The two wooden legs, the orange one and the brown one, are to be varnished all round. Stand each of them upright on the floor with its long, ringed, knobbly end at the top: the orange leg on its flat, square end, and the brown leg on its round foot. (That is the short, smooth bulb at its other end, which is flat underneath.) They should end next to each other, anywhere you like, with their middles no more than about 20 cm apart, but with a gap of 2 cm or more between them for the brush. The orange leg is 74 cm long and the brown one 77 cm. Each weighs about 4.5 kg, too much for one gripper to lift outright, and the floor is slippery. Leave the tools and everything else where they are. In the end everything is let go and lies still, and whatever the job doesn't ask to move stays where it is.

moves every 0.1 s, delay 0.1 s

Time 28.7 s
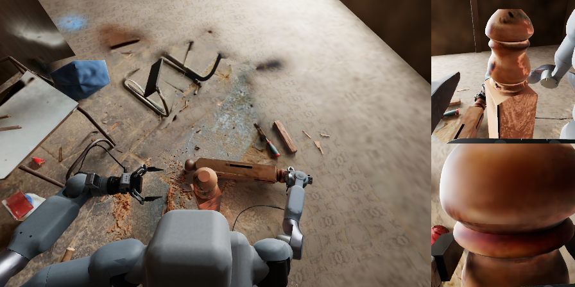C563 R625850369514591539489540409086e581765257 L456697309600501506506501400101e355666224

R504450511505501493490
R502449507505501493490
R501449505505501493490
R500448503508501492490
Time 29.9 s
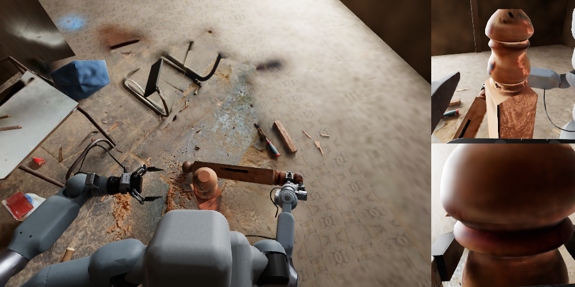C563 R615817354536566566502571429086e569766216 L456697309600501506506501400101e355666224

R492451492521497489490
R494448492521497489490e496480458
R496448490520497488490e502477460
R499446487520497487490
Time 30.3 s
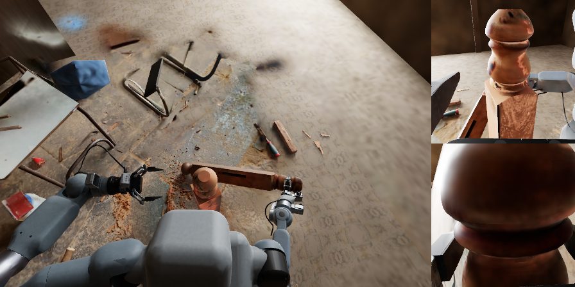C563 R611808347539546580512584447086e564760199 L456697309600501506506501400101e355666224

R501443484520497487490
R505444480516499488490e502474469
R510441479514500487490e509473472
R511437482511501487490
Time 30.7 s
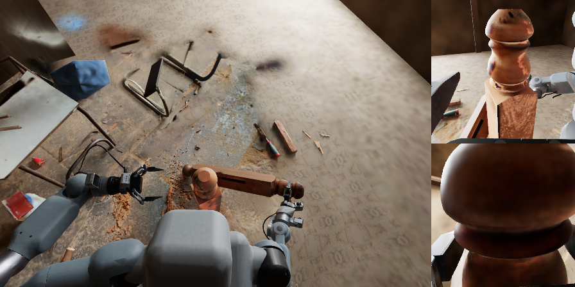C563 R611797336541527587523589461086e563750186 L456697309600501506506501400101e355666224

R508439484507501490490
R507439486507502490490e509474480
R508436488508502489490e513473482
R505437491509500488490
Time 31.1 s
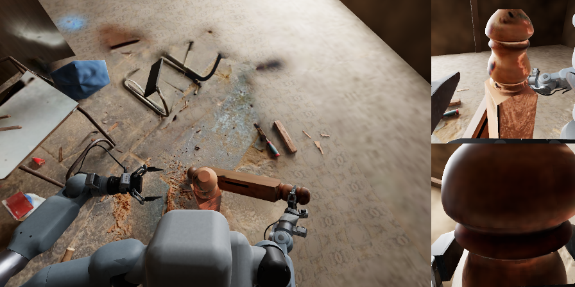C563 R613785327546522586530588462086e565740177 L456697309600501506506501400101e355666224

R500438494510498488490
R501437497511497487490
R503437498512496487490e512479490
R502437502513494486490e516480493
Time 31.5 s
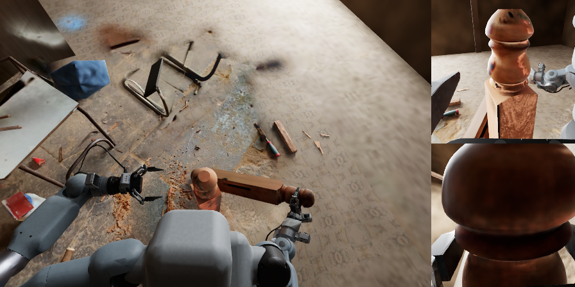C563 R612773322543511589540586469086e566733172 L456697309600501506506501400101e355666224

R500438505513493486490
R496440508514491486490
R495441508514490485490
R492443510515490485490
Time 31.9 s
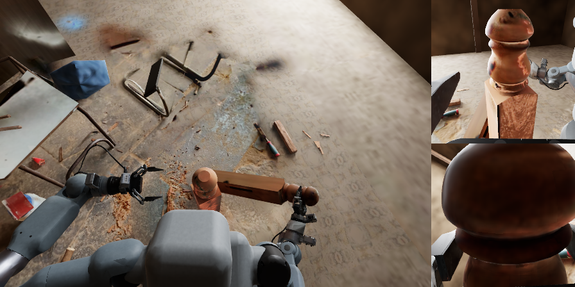C563 R610760323533495594554583486086e571728171 L456697309600501506506501400101e355666224

R490445511515489486490
R487446513515488486490
R484446513515488486490
R481449514515488487490
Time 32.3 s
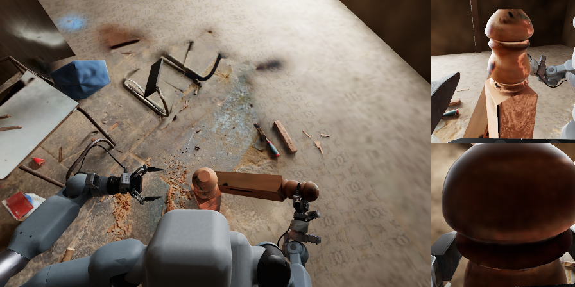C563 R604748326515478596566575506085e576728173 L456697309600501506506501400101e355666224

R480450514515488487490
R479453514515488488490
R479455513514488489490
R481460511512490491490
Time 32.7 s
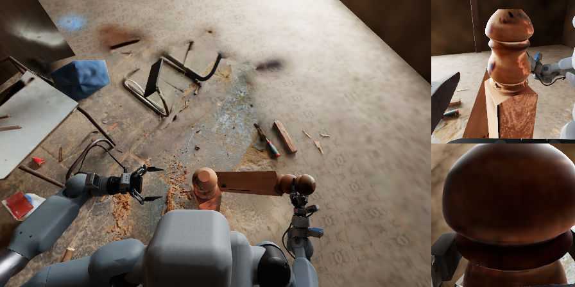C563 R596738331496465594571565528085e581731178 L456697309600501506506501400101e355666224

R482464509511492493490
R485468507509494494490
R488471505508495495490
R492476503507496496490
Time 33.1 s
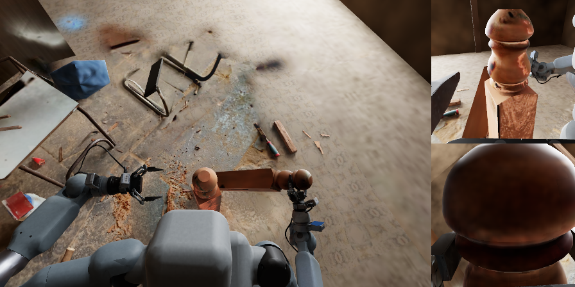C563 R591733334486460591572559537085e586733182 L456697309600501506506501400101e355666224

R494478501506498497490
R496480500505499498490
R496480500505499498490
R496480499505499498490
R496480499505499498490
R496480500505499498490
R496479500506499498490
R493477502506498497490
R490474504506497497490
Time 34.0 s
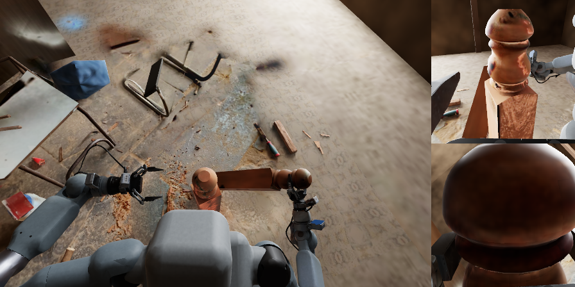C563 R590733334484460590572558539085e587733183 L456697309600501506506501400101e355666224

R484469508507495495490
R480465512507493494490
R473461516507491493490
R470460518507490493490
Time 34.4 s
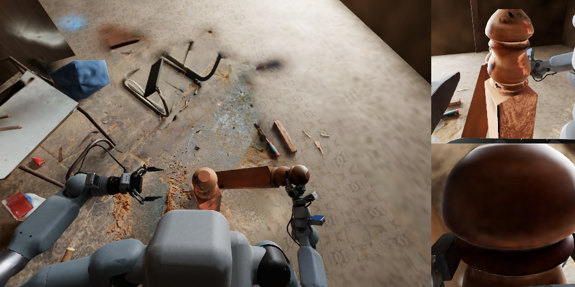C563 R585728339476459588572553545085e592733188 L456697309600501506506501400101e355666224

R464456520508488492490
R460455522508487491490
R460457520508487492490
R462461516508487493490
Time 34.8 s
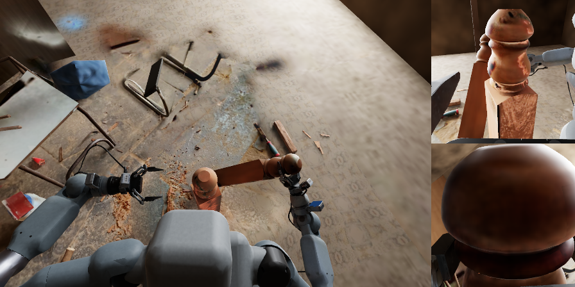C563 R573718347458459581569543558085e601733197 L456697309600501506506501400101e355666224

R468466513508489494490
R468468512508488494490
R467468513507487493490
R470470511507489494490e517501533
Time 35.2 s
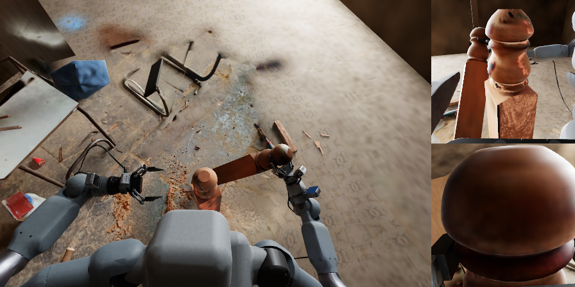C563 R561711353443459571562535570085e610733210 L456697309600501506506501400101e355666224

R469471510507489495490e514501533
R467471510507488495490
R469473508506489494490
R468474507506488495490
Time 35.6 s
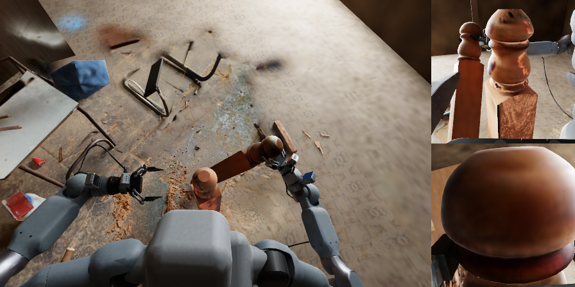C563 R549706358430461560553527580085e616731224 L456697309600501506506501400101e355666224

R466474506507487495490
R470476504506489496490
R469478503506489496490
R466478503506487495490
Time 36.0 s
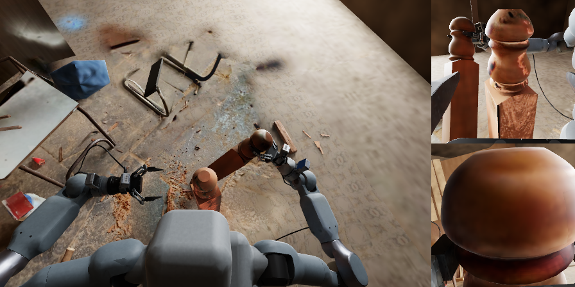C563 R537701361419464547542520588085e618731237 L456697309600501506506501400101e355666224

R470479500506489496490
R470481499505490496490
R467481499505488495490
R468482497505488496490
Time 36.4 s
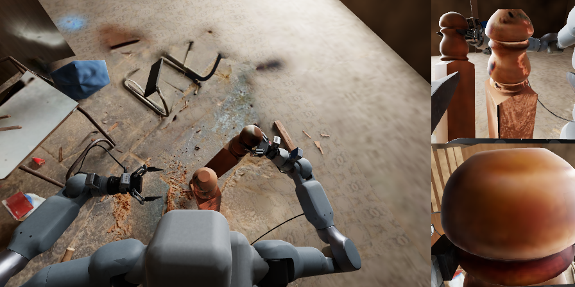C563 R525697361410469532529513595085e617733250 L456697309600501506506501400101e355666224

R469483497505489497490
R466484496505489496490
R467485494505489496490
R467487494504490496490
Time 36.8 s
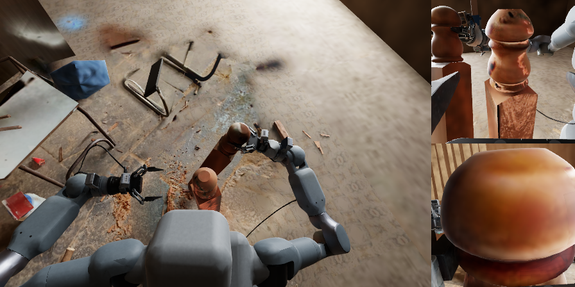C563 R512694359405473516515508599085e613735264 L456697309600501506506501400101e355666224

R465488495503490495490
R466488494503489495490
R466490493503490496490e483503534
R465491493503491496490e482502532
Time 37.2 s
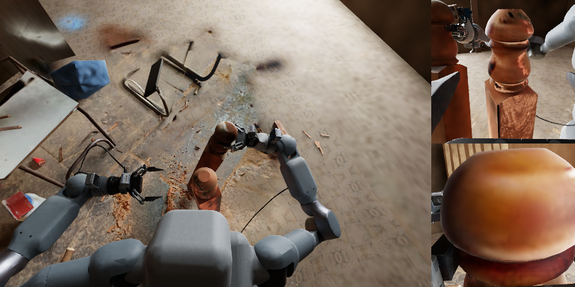C563 R499692358402480503502504600085e607736277 L456697309600501506506501400101e355666224

R466492492503491496490
R465494492502492495490
R464495493502494494490
R468496492502494495490
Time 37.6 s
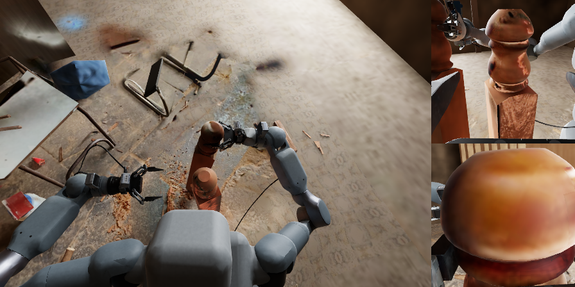C563 R485691355401487493492502600085e601736288 L456697309600501506506501400101e355666224

R468497492501495495490
R467498494501497495490
R475499494501498497490
R479500493501498497490
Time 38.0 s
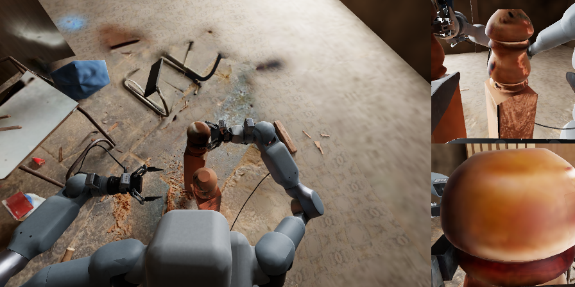C563 R474690352401494488488501599085e596734295 L456697309600501506506501400101e355666224

R481500496500499497490
R481501496500499497490
R489501496e503490505
R491501496501499498490e505489504
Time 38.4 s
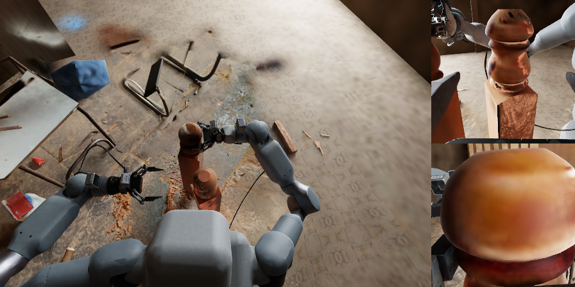C563 R467690351401496487487501599085e593733298 L456697309600501506506501400101e355666224

R491501497
R490501497500500498490
R491501498
R494501499e504491503
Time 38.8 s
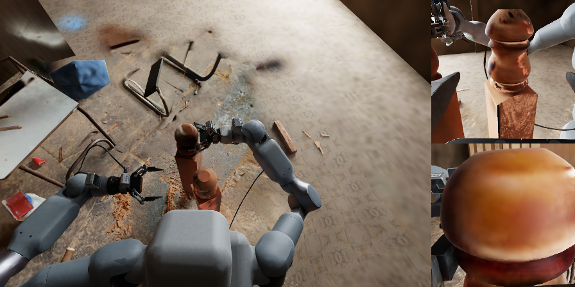C563 R464691351401499487487501599085e594730300 L456697309600501506506501400101e355666224

R494501498500500499490e505489503
R494502498
R494502498501500498490
R496501499
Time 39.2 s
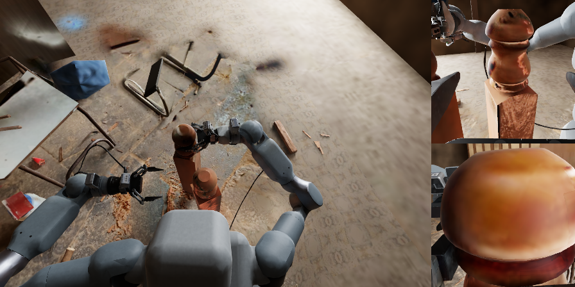C563 R462691350401500487487501599085e594729301 L456697309600501506506501400101e355666224

R498501499
hold
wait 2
R497501500
R493500500499500499490
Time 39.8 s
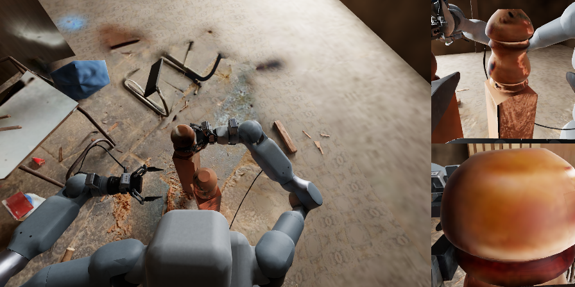C563 R461691350401500487487501599085e594728301 L456697309600501506506501400101e355666224

R492501500
R493501499
R496500499500500499518e503492503
R498500499500500499518e504491502
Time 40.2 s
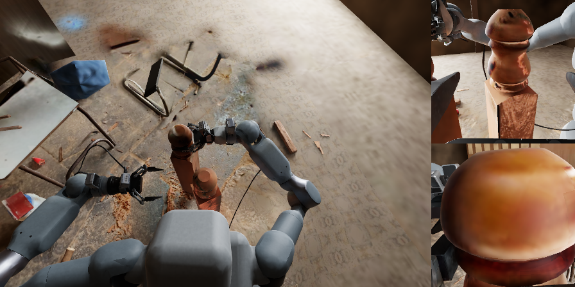C563 R458691350401502488488501599085e593728302 L456697309600501506506501400101e355666224

R500500499500499500516
R499500499499499500506
hold
hold
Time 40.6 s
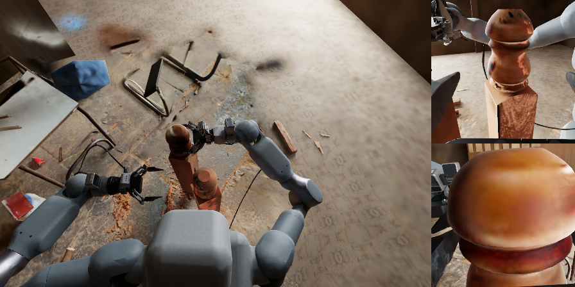C563 R458691350401502487487501599101e594726303 L456697309600501506506501400101e355666224

hold
R506499500
R512500501
R522499503
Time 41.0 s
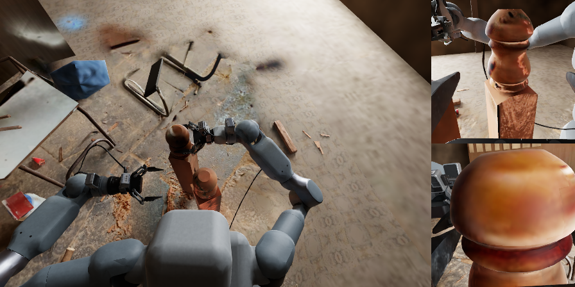C563 R460691350401502487487502599101e595726302 L456697309600501506506501400101e355666224

R528498503
R534499505
R536499504e521490484
R526499504e516491488
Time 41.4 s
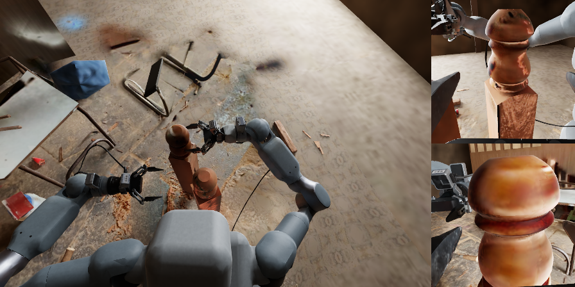C563 R473691351401502487487502599101e601723298 L456697309600501506506501400101e355666224

R522500503
R522500501
R523500504
R518499503
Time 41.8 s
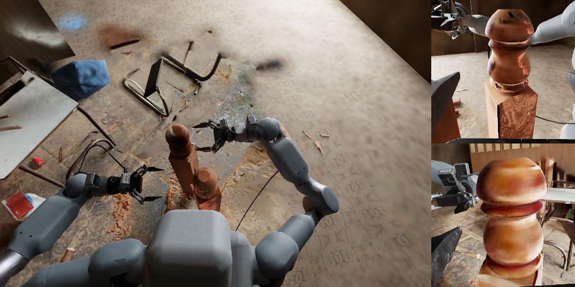C563 R481691352401502487487502599101e606721294 L456697309600501506506501400101e355666224

R514500502
R512499502
R510500502
R509499501
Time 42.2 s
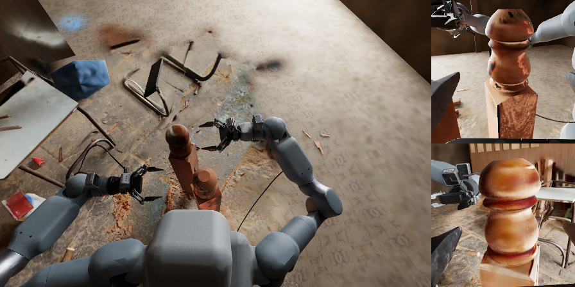C563 R486691353401502487487502599101e608720292 L456697309600501506506501400101e355666224

R509499501
R509499501
R509500501
R506500501
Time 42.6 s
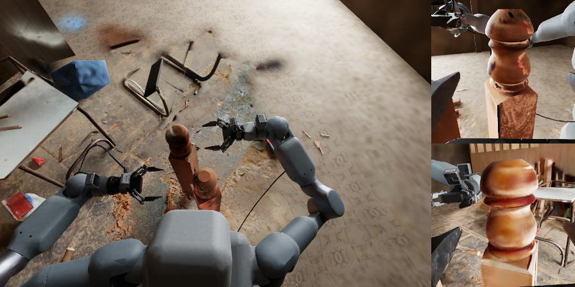C563 R489690353401502487487502599101e609719291 L456697309600501506506501400101e355666224

R503500501
hold
hold
hold
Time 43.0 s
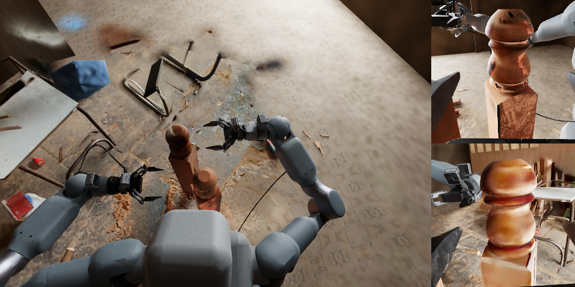C563 R489691353401502487487502599101e609719291 L456697309600501506506501400101e355666224

hold
hold
hold
hold
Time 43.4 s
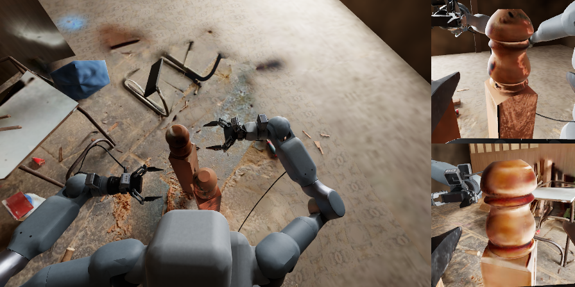C563 R489690353401502487487502599101e609719291 L456697309600501506506501400101e355666224

hold
hold
hold
hold
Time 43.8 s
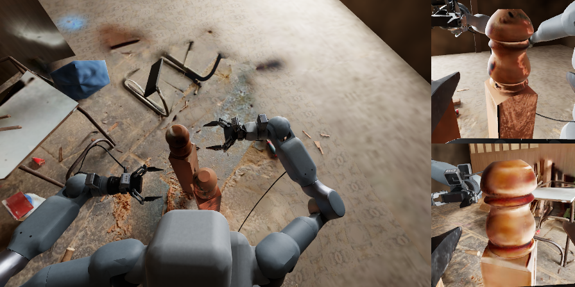C563 R489690353401502487487502599101e609719291 L456697309600501506506501400101e355666224

hold
hold
hold
hold
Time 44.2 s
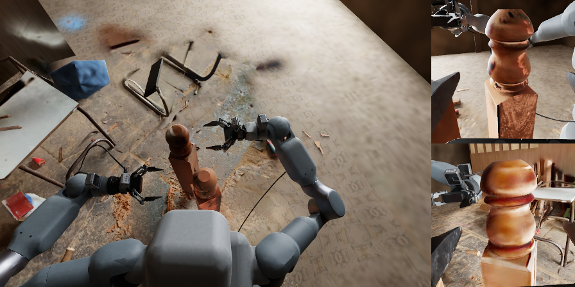C563 R489690353401502487487502599101e609719291 L456697309600501506506501400101e355666224

done
